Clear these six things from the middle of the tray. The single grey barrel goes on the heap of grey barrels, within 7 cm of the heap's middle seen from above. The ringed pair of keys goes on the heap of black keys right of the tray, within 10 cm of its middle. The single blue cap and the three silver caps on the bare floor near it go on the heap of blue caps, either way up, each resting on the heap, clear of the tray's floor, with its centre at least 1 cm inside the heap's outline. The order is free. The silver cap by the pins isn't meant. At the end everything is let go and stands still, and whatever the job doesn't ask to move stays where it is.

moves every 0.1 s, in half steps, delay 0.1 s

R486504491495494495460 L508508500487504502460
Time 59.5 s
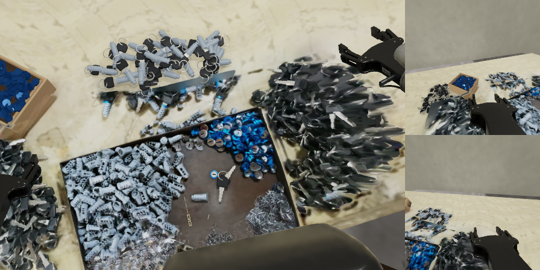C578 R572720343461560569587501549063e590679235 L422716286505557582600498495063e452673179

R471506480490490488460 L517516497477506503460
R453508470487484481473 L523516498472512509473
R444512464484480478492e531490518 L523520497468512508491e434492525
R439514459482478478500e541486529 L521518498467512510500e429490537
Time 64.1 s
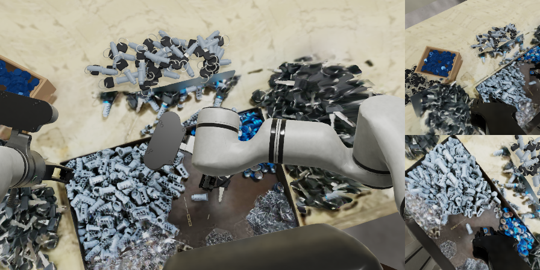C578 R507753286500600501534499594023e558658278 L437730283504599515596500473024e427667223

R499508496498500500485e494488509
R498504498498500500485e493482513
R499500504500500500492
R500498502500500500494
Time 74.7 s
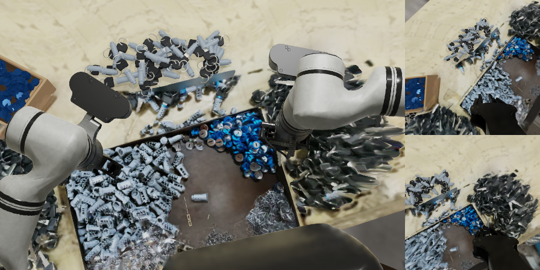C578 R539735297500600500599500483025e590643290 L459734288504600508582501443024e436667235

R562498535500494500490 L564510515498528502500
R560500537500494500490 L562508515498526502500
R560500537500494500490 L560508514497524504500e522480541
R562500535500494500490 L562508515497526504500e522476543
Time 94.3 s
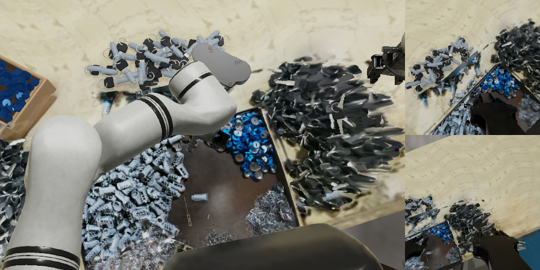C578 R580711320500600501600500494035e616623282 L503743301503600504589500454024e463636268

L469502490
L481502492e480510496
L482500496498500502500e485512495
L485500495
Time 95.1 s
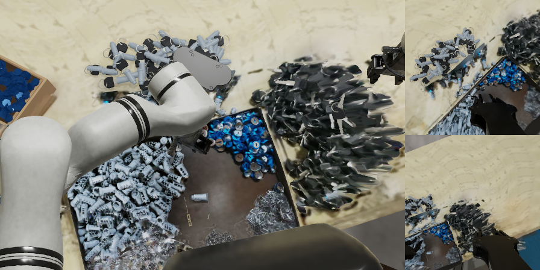C578 R580711320500600501600500494035e616623282 L495744298501600501589500454024e457636267

L489500496
L492500498
hold
hold
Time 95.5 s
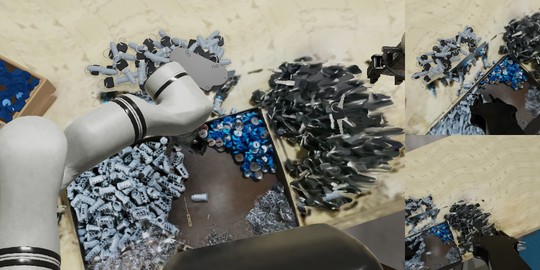C578 R580711320500600501600500494035e616623282 L493744297500600501589500455024e456637267

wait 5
L500514502500490500500
L500528502498478500500
L502538498498486500500
L507542497
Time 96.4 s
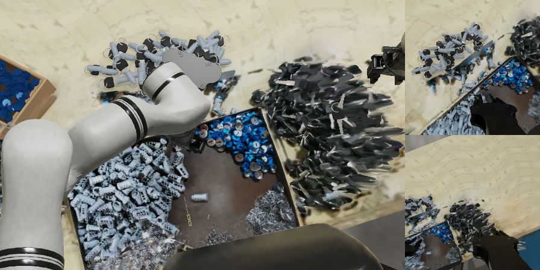C578 R580711320500600501600500494035e616623282 L492747298500600500593500463024e457639266

L507530497
L503516496
L502510498
L502510498
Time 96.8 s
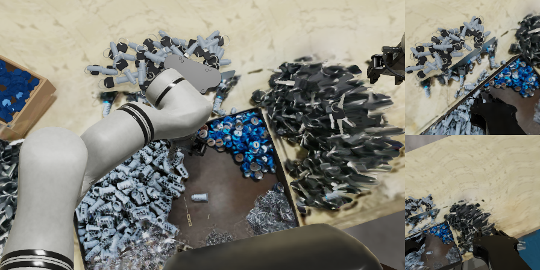C578 R580711320500600501600500494035e616623282 L493752298500600500593500463024e460642265

L515506497
L525504497
L536502495
L545502491
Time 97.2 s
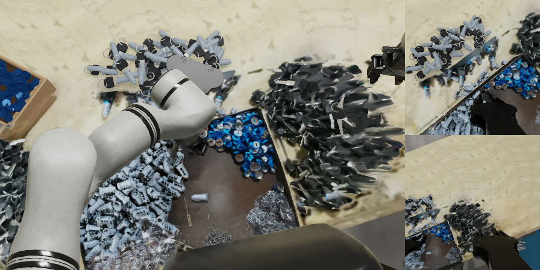C578 R580711320500600501600500494035e616623282 L494753298499600500593501464023e463643265

L545502489
L543502488
L526488491
L509472494
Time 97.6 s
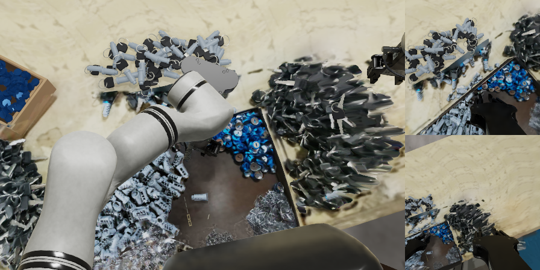C578 R580711320500600501600500494035e616623282 L500753297499600500593501463023e467643265

L491474506
L487486512
L493492505
L494492501
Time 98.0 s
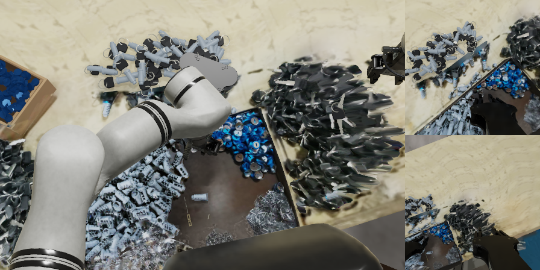C578 R580711320500600501600500494035e616623282 L499749298500600500593500463023e464641266

L491492502
L489492502
L494496501
hold
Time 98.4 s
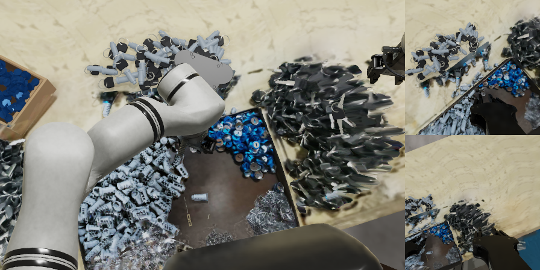C578 R580711320500600501600500494035e616623282 L497748298500600500593500463023e462640266

hold
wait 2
L502508500
L504518501
L506526499
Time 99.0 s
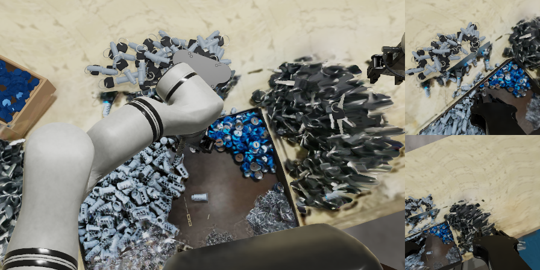C578 R580711320500600501600500494035e616623282 L496749298500600500593500463023e462640266

L507528497
L505522497
L502516498
L502510500500500500486
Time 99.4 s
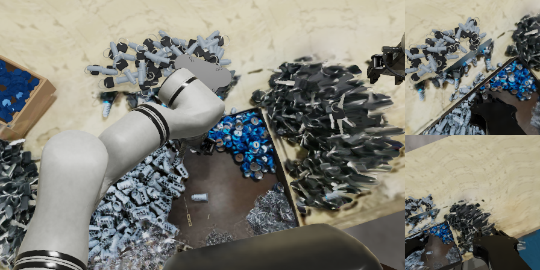C578 R580711320500600500600500494035e616623282 L497753298500600500593500463023e465643265

L502504498500500500486
L504500499500500498491
L504500501500500498494
L500490502502500500494
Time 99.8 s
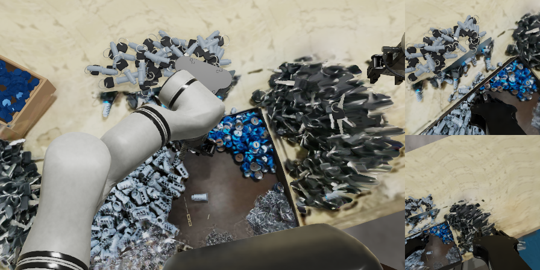C578 R580711320500600500600500494035e616623282 L497754298500600500593500463015e465644264

L502478502502500500494
L497462504
L495450505
L497456505
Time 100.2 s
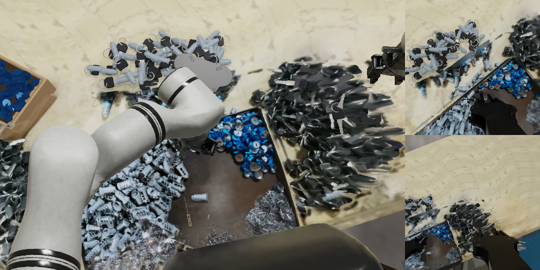C578 R580711320500600500600500494035e616623282 L497749297500600500593500464015e462641266

L499468504
L502482502
L502492502
hold
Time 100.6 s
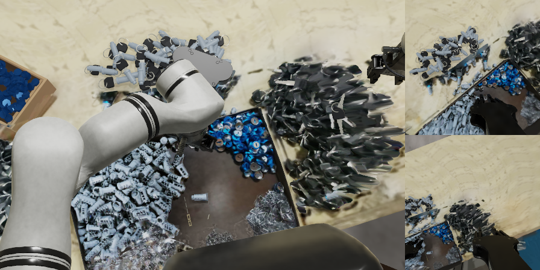C578 R580711320500600500600500494035e616623282 L497744298500600500593500464016e460637267

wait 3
L516498503502510498490
L529500506504522499490
L545500507505530497490
L549500510507534497490
